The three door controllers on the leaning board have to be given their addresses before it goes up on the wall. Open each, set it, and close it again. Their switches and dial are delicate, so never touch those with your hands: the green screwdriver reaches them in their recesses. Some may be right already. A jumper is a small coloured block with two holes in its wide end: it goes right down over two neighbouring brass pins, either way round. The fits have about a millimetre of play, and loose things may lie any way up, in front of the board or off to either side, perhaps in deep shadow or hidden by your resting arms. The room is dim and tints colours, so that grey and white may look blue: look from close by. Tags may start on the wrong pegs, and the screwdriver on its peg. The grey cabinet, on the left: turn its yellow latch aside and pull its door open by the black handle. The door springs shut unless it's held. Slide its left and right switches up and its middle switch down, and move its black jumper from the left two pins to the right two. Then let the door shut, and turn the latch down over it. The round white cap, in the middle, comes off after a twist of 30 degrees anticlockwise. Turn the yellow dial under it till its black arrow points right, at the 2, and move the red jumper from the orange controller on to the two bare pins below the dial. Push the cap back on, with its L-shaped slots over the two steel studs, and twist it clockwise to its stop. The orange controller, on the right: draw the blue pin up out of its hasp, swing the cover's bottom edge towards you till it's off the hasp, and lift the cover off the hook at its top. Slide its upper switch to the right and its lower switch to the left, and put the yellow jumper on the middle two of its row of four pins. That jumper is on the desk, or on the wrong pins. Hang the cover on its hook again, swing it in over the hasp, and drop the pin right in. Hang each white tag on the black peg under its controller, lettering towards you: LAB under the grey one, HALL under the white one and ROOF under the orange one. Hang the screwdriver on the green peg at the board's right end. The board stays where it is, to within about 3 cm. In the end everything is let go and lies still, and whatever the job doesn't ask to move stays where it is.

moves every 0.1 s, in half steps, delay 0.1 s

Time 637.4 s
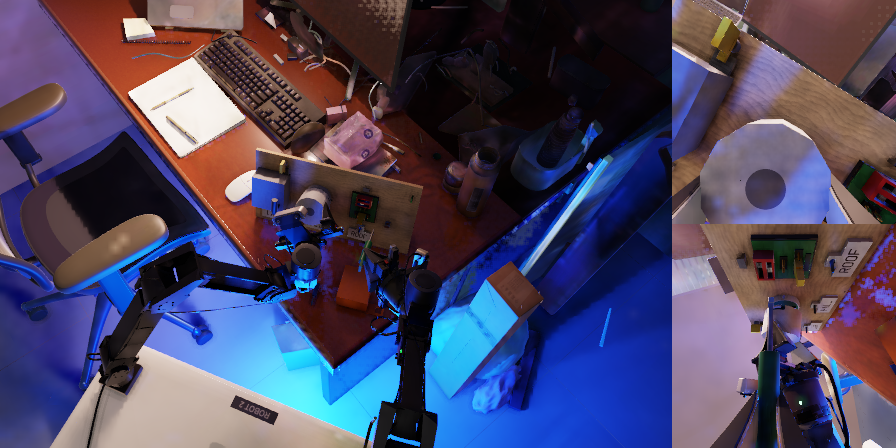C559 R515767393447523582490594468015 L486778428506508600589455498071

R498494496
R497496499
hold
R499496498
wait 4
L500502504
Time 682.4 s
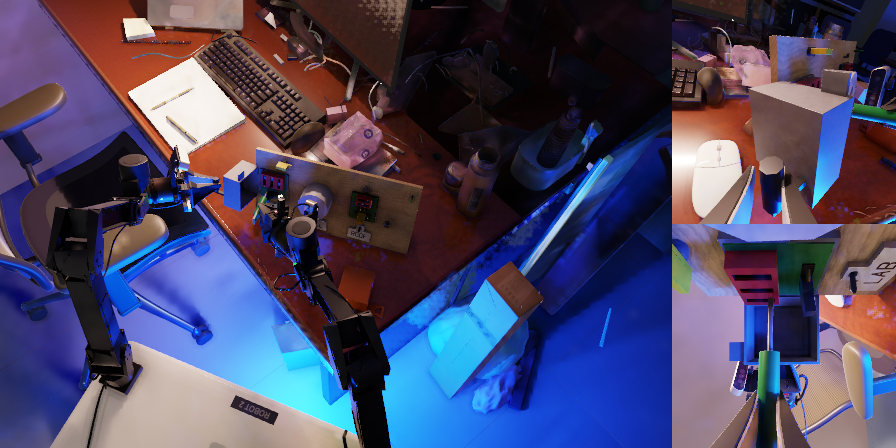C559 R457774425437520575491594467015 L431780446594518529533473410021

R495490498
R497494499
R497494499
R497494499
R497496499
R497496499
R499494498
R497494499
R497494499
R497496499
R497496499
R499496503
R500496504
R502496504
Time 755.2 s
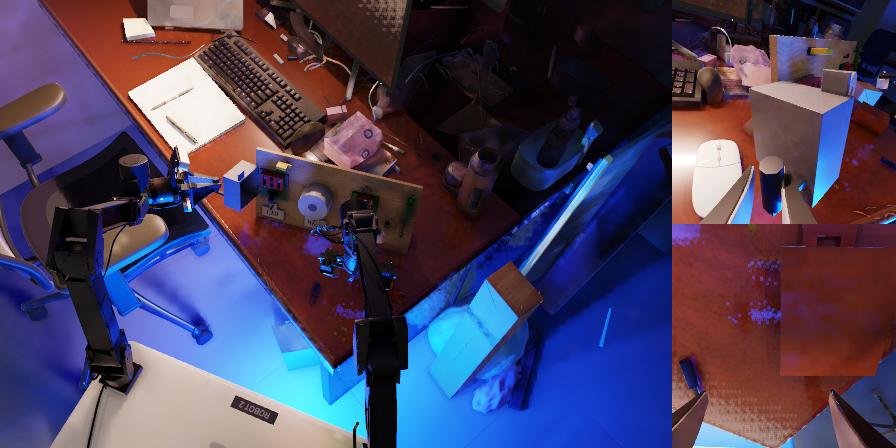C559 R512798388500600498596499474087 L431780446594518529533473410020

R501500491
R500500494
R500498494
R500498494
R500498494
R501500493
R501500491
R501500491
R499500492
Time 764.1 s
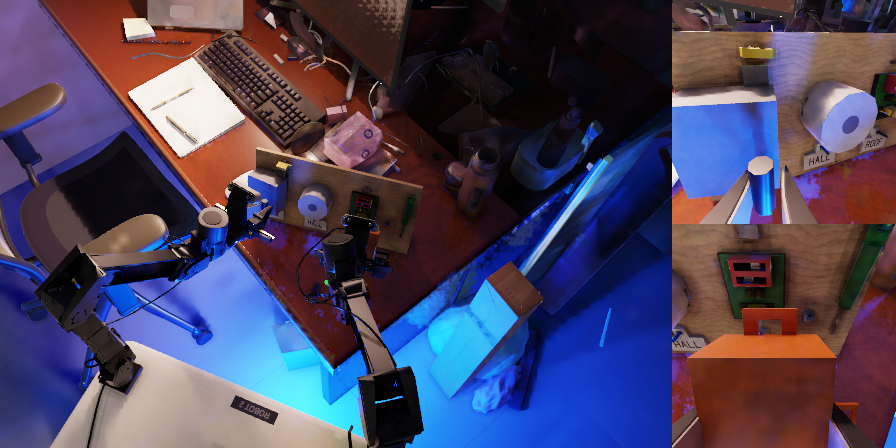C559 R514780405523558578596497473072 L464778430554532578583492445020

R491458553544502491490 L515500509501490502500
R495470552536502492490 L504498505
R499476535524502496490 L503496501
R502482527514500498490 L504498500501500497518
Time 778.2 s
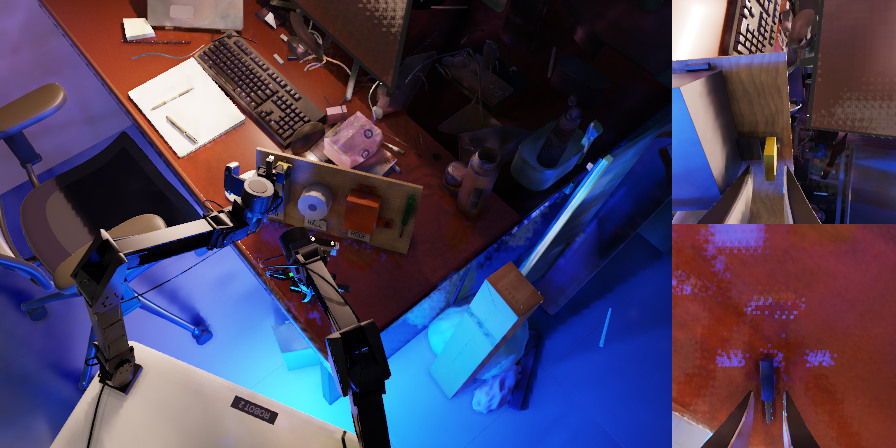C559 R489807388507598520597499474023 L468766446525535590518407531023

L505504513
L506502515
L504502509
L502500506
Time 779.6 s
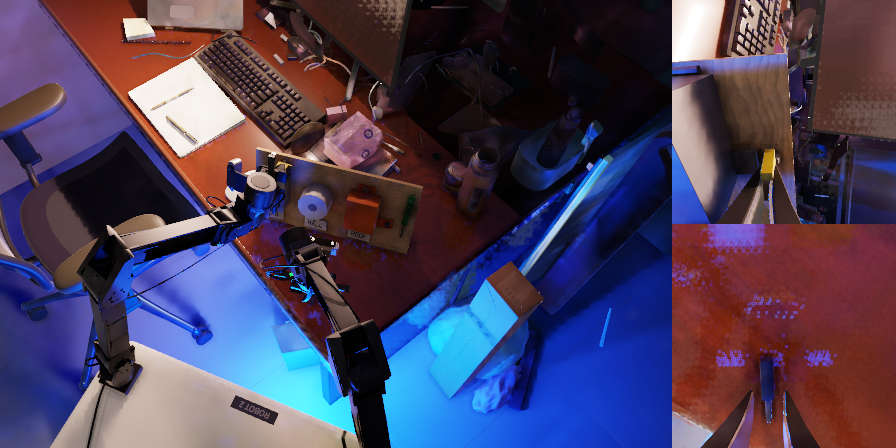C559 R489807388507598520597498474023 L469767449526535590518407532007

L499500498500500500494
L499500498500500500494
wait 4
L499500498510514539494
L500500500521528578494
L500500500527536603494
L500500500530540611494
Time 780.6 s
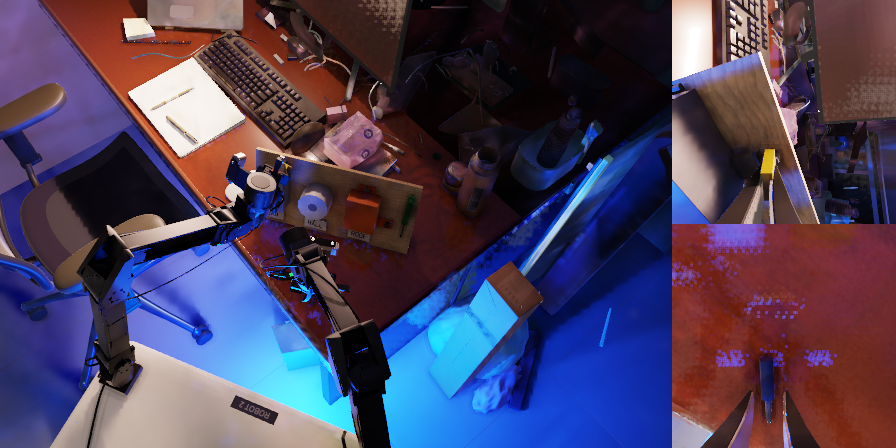C559 R489807388507598520597498474023 L469766449525535590553417517007

L498500501531540613494
L498500501531540613494
L498500501531540613494
L498500501531538613494
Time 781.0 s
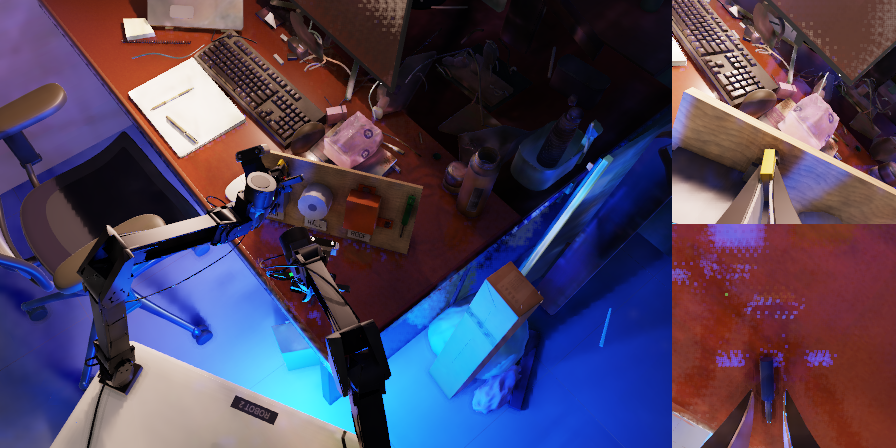C559 R489807388507598520597498474023 L469766449525535590594469486007

L498500501519524572494
L498500501509510533494
L498500501502502510494
hold
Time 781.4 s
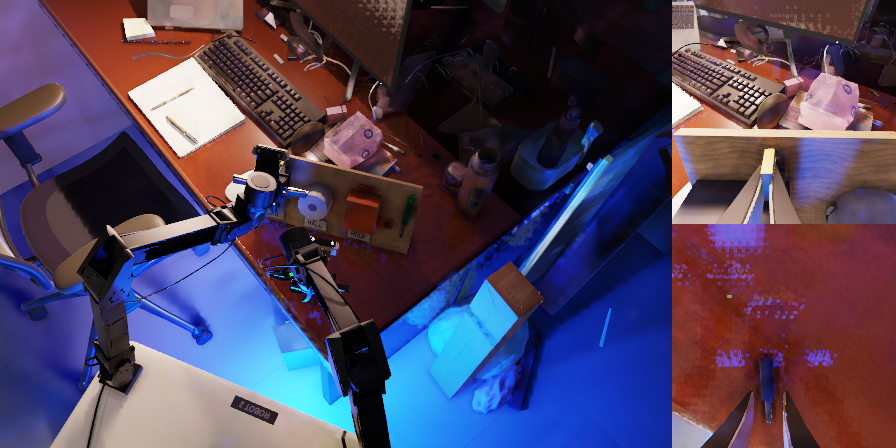C559 R489807388507598520597498474023 L469766449525534590596501473007

L498500501501498502523
L498500501501498502523
L498500501500498500517
hold
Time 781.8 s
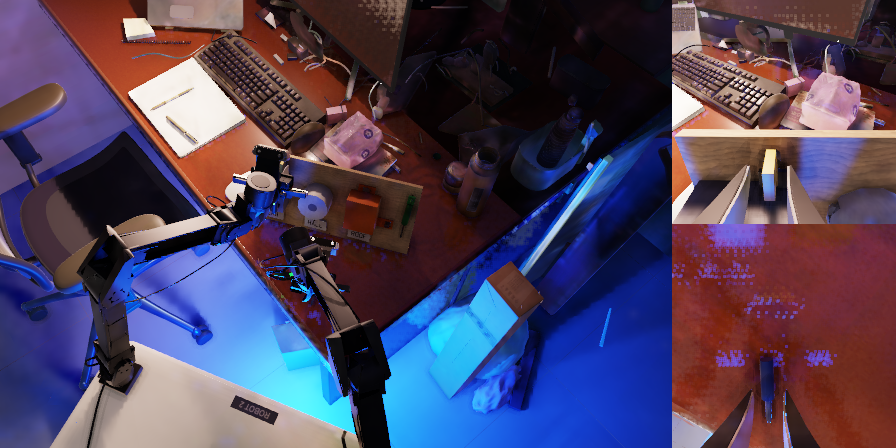C559 R489807388507598520597498474023 L469766449525534591596501473029

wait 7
R497504503
R496508506500496500500
R497514508
R497518508
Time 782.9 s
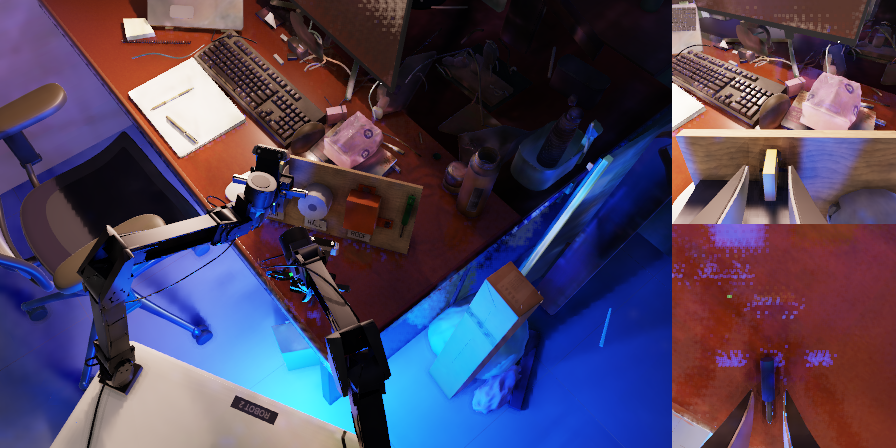C559 R489807389507598521597498475023 L469766449524534591596501474029

R498520505
R499522503
R500522504
R500522504
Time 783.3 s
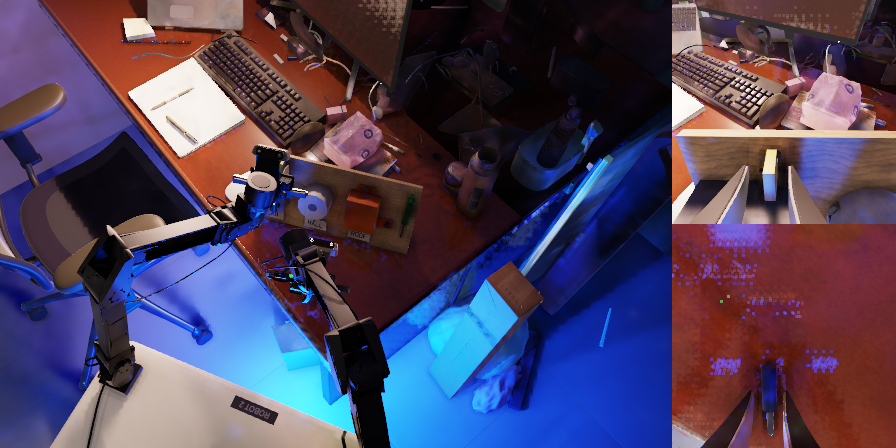C559 R488810389507598521597498475023 L469766449524534591596501474029

R500516504
R501510502
R501506502
R501506502
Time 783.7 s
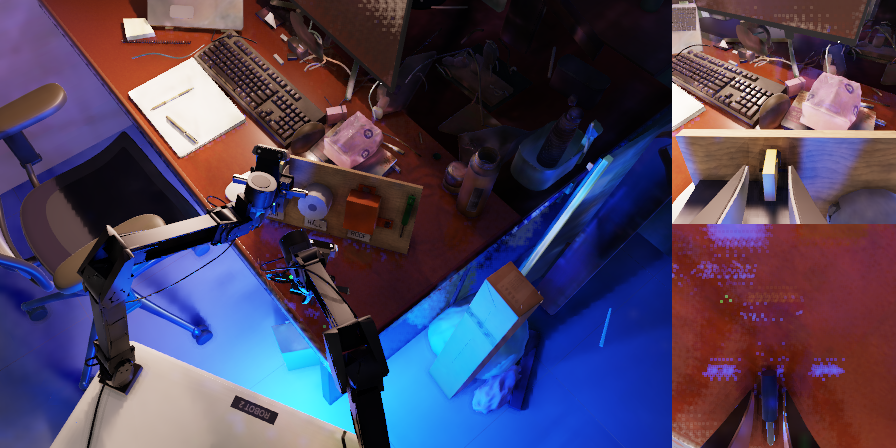C559 R488811389507598521597498476023 L469766449524534591596501474029

R501504502
R501506502
R501506502
R500504504
R500504504
R501504502
R501504502
R501506502
R501506502
R501504502
R501504502498500501478 L489492474
R501504502498500501478 L478482446500502500500
R501506502498500501490 L456484440499508498540
R501506502498500501491 L442492452500514494540
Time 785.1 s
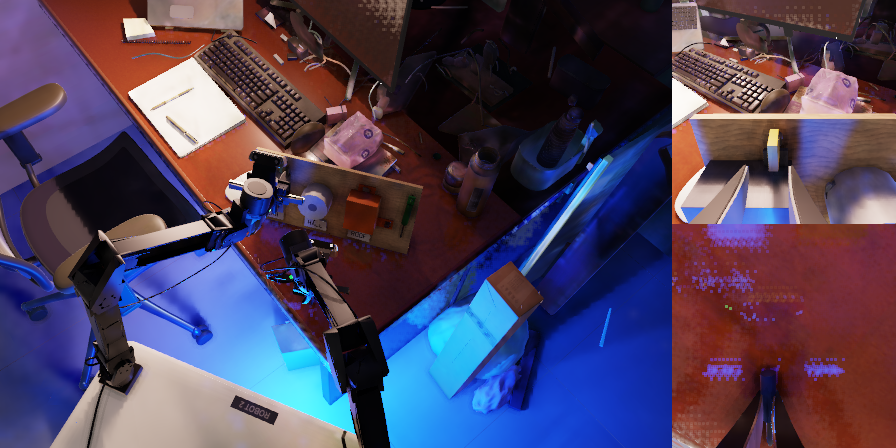C559 R488811389507598521597498475009 L465764441526535590596501471042

R501506502498500501491 L442502463500516494540
R499504503498500501491 L444500464501518493526
R498506501 L444498463501520493514
R500506500 L438500465501520493500
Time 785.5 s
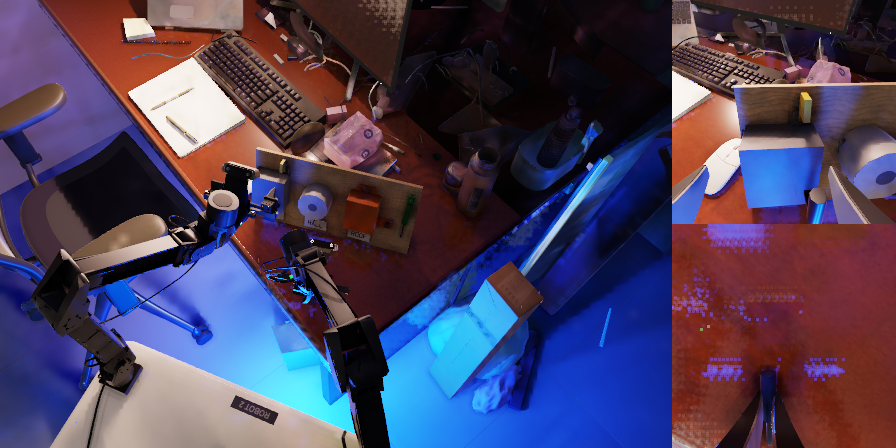C559 R488811389507598521597498475009 L453766434536535587593497463087

R503478501503498501491 L439500462501520493500
R505452502506498500491 L441502461501520493500
R508432503508498499491 L443502461502522495500
R515444505516498498491 L440504460502522495500
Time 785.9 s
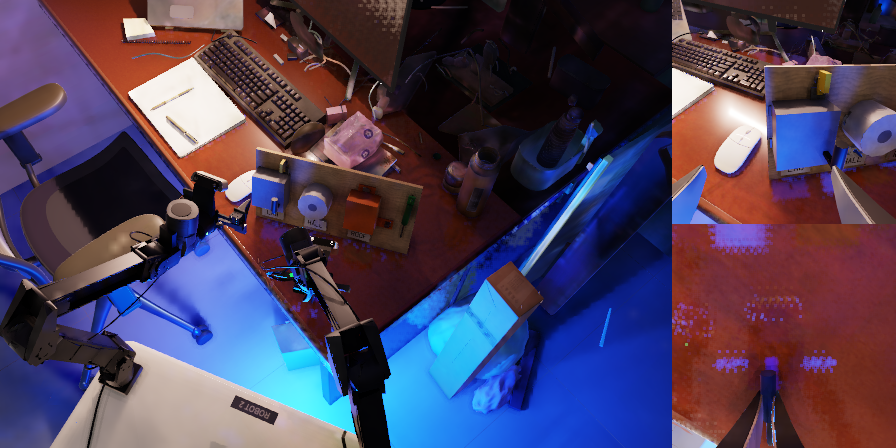C559 R489804390507597524597499476009 L440766427546533583588492454088

R523464504522498495491 L440506460502522495500
R525472509526498494491 L441510457500522494500
R530466520535498495491 L468510470499516498500
R537460526543498493491 L496506484500512500500
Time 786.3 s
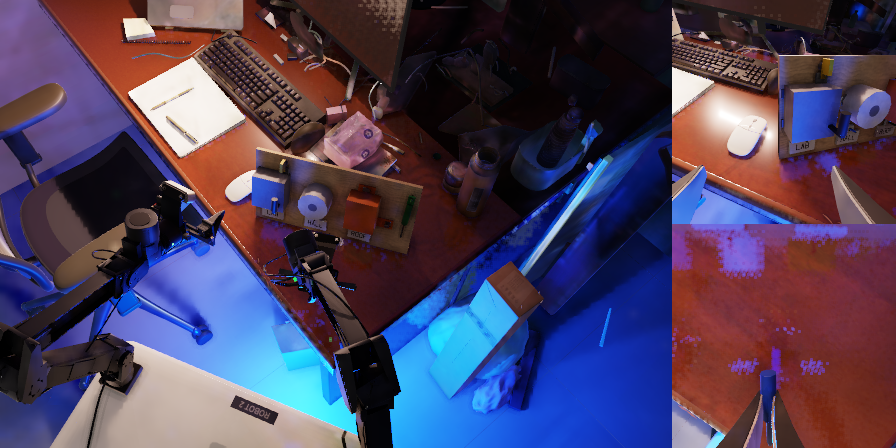C559 R494798389509592537597499477009 L428766421555530578583489446088

R540456535546498492491 L504506494500506500500
R543456541546498492491 L503506497
R543456543546496492491 L501504497
R543456543548496491491
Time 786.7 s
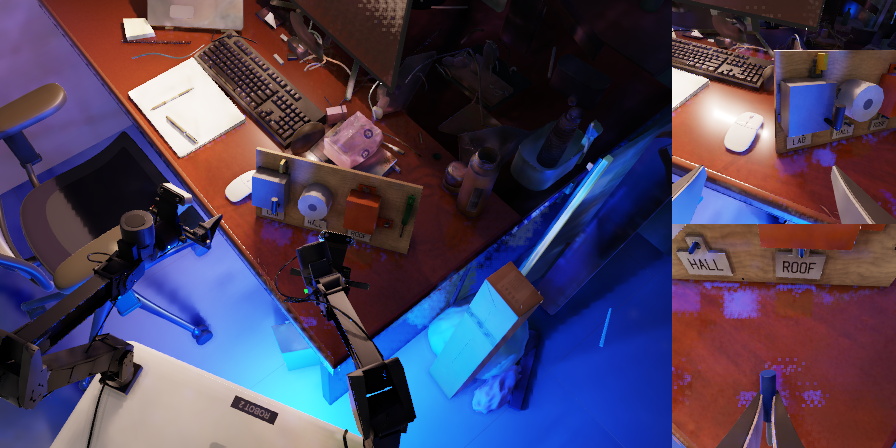C559 R502792394513579560598501478009 L429767421556531577582489444088

R542454545548496491491
R541452548548496491491
R544450549549496493491
R544450549549496493491
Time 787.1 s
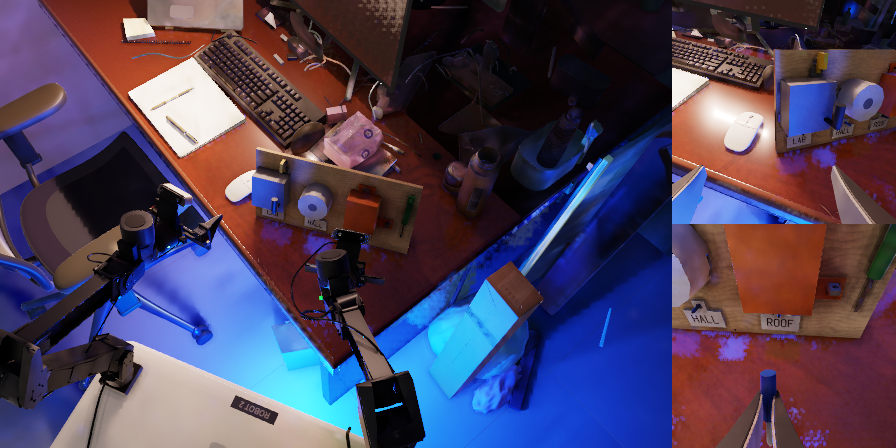C559 R510786400516559579598501480009 L429767420556531577582489444088

R542448550551496492491
R539448549551494492491
R541452552548494491491
R542454554548494491491
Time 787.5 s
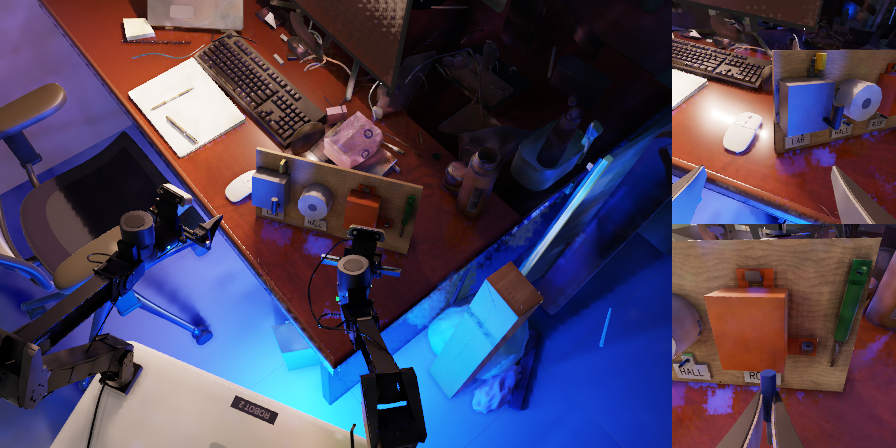C559 R520779408518534593598502481009 L429767420557530576582489444088

R542454556550494490491
R543456558550494490491
R526466537535494495491
R519470536526494496491
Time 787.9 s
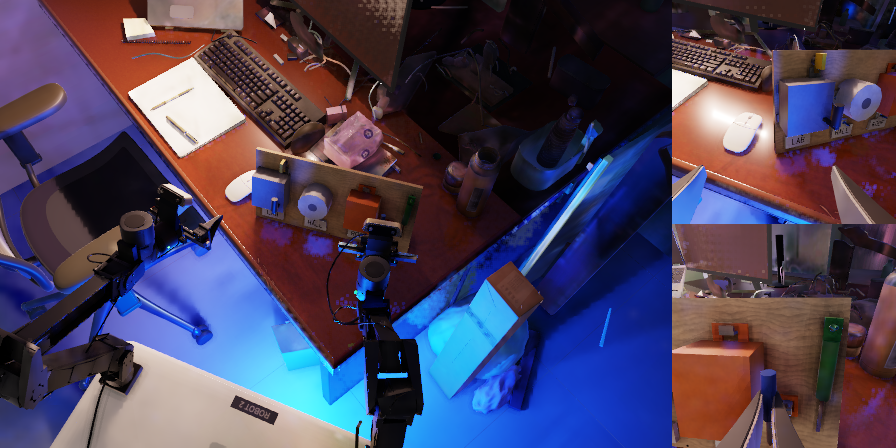C559 R528774418517508598598502483009 L429767420557530576582489444088

R517476543524494495491
R519486542520496496491
R510488524514496497491
R506492519510496498491
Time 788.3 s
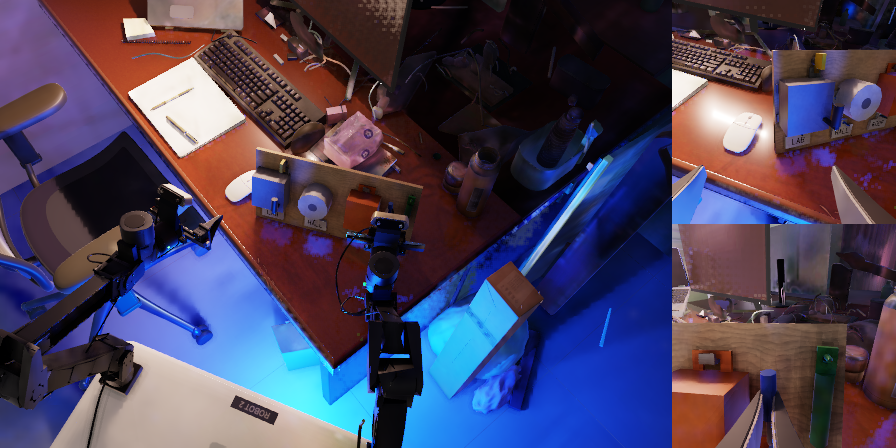C559 R532773424517500599599502483009 L429767420557530576582489444088

R500500522506496498491
R503504518
R499506509
R499510503
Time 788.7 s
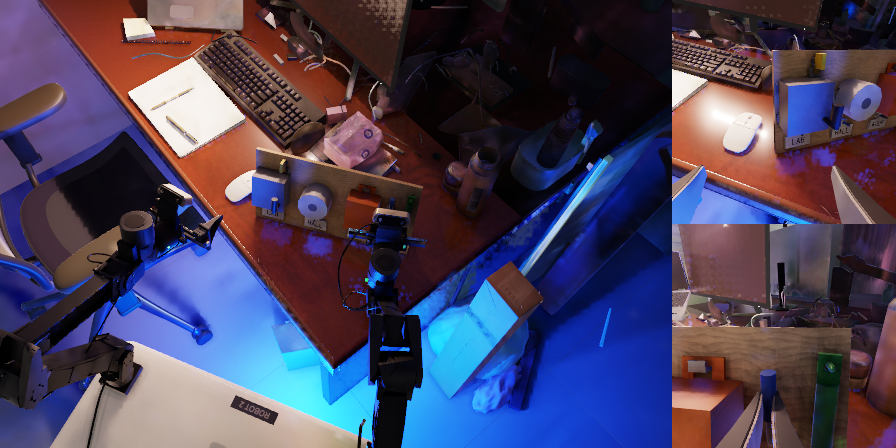C559 R532774427516500599599502484009 L429767420557530576582489444088

R497510503506498498491
R498510501506498498491
R498510501
R498506501
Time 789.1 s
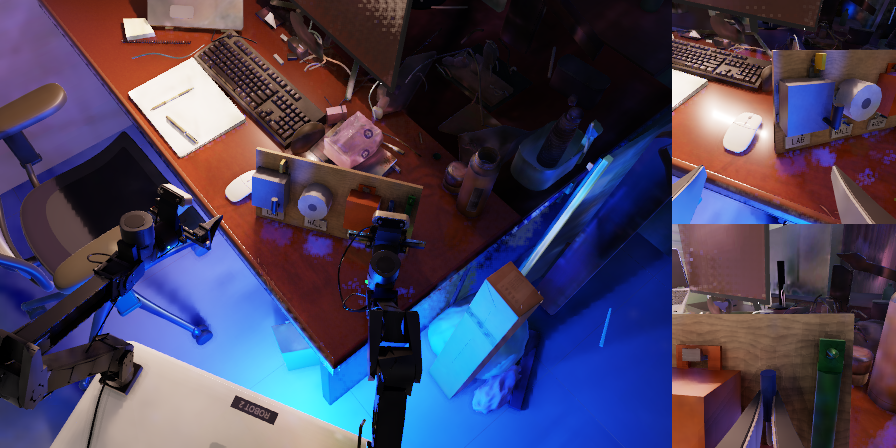C559 R532777427516499599599502484010 L429767420557530576582489444088

hold
hold
R498496501
hold
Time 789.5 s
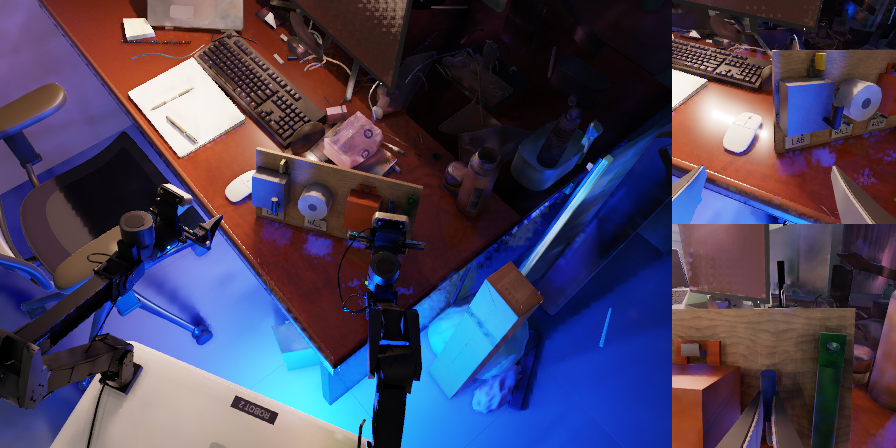C559 R532778427516498599599502484010 L429767420557530576582489444088

hold
hold
hold
hold
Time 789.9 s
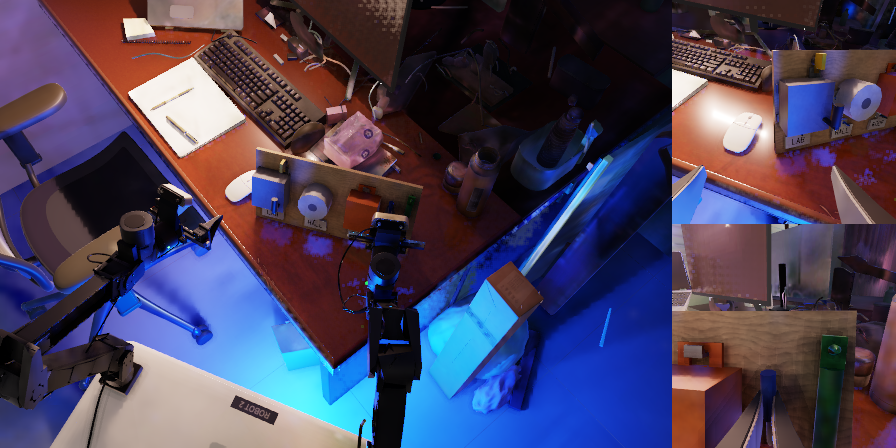C559 R532777427515497599599501485010 L429767420557530576582489444088

hold
R499506498503500501491
R498510494504500500491
R498512494507500501491
R498504496
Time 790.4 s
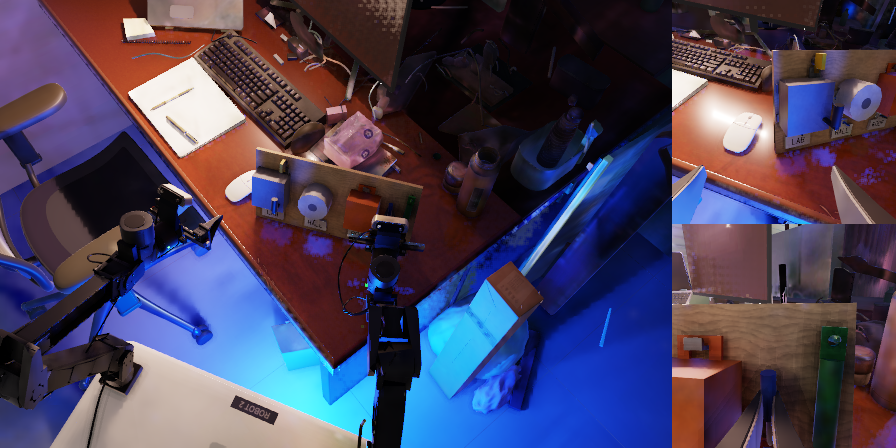C559 R532779426515495599599501485010 L429767420557530576582489444088

hold
hold
hold
hold
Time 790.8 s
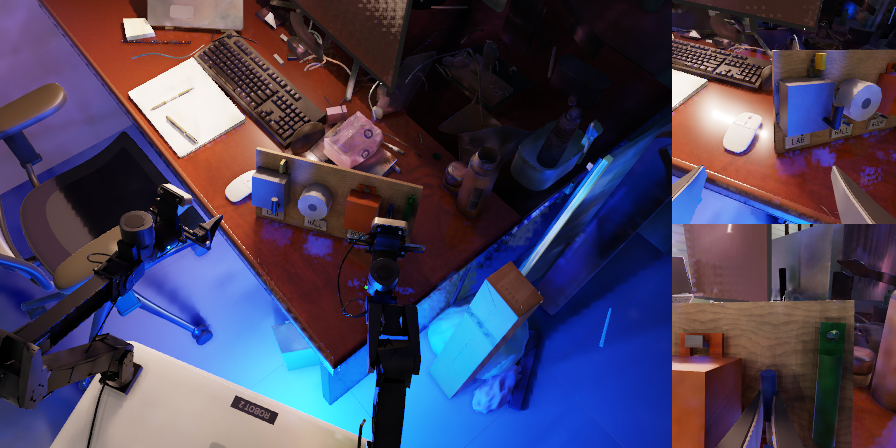C559 R532779426515494599599502485010 L429767420557530576582489444088

hold
R499504498
R499506498
R499504498
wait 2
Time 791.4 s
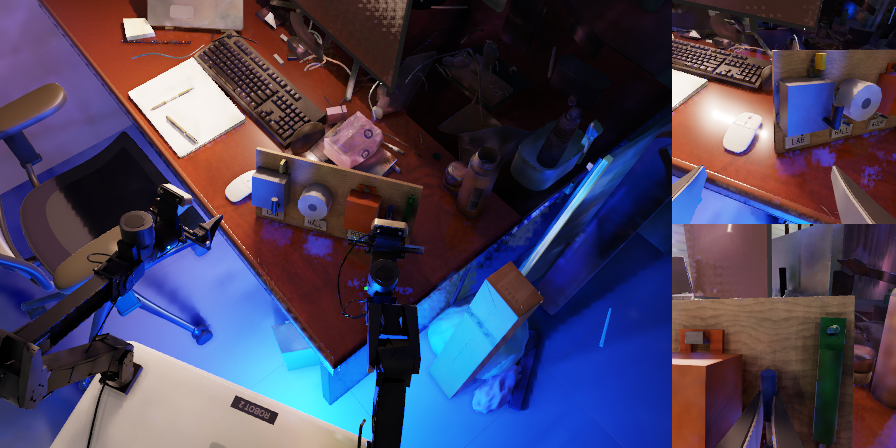C559 R531780426515494599599502485010 L429767420557530576582489444088

hold
R500504500
R500510500
R500512500
R499510498
R501506497
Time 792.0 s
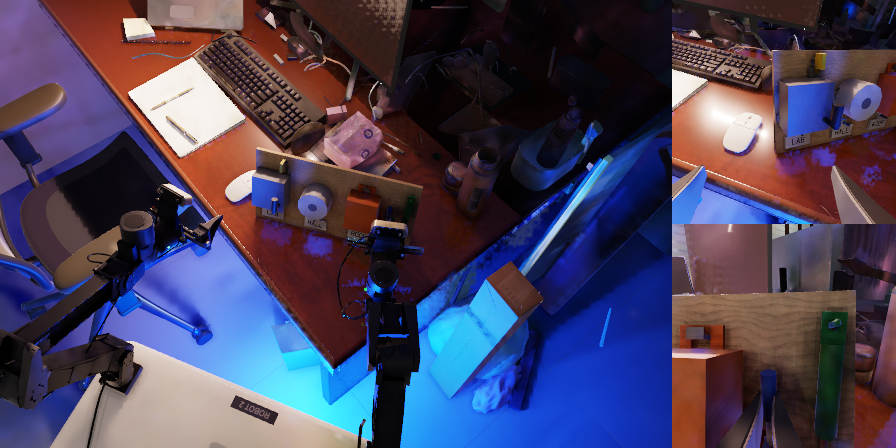C559 R531781425515493599599502485010 L429767420557530576582489444088

R498506496
R499506498496500500491
R499504498492500501491
R500504500488500503491
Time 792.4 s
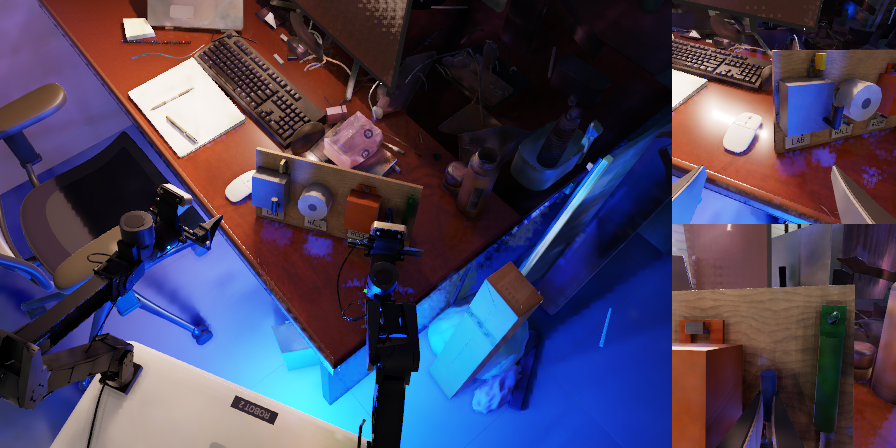C559 R531782425515495599599502485010 L429767420557530576582489444088

R501502502484500504491
R501506502483500505491
R501512502483500505491
R500510500488500503491
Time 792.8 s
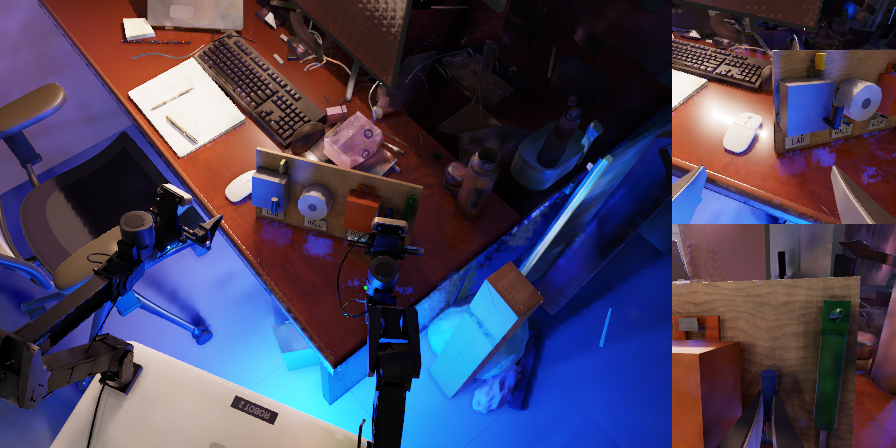C559 R531783425515504599599503484010 L429767420557530576582489444088

R500508500494500502491
hold
hold
hold
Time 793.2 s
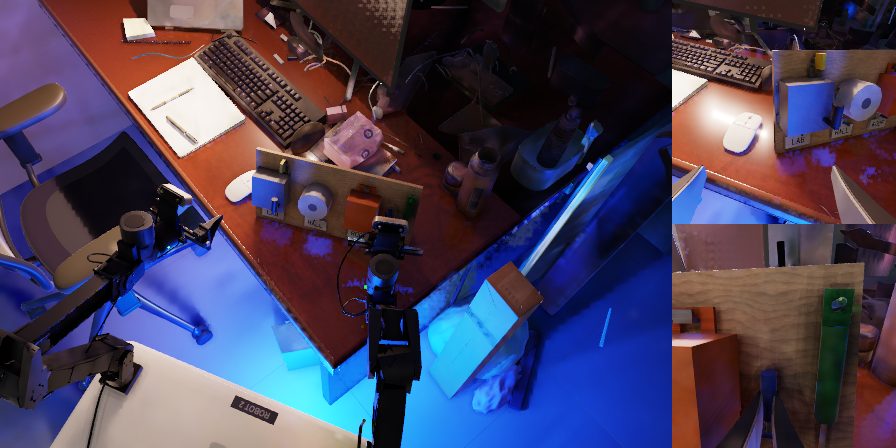C559 R531784425515507599599504484010 L429767420557530576582489444088

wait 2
R499502498498500501491
R499508498496500500491
R498514496
R498516496496500500491
R498512496
R499510498
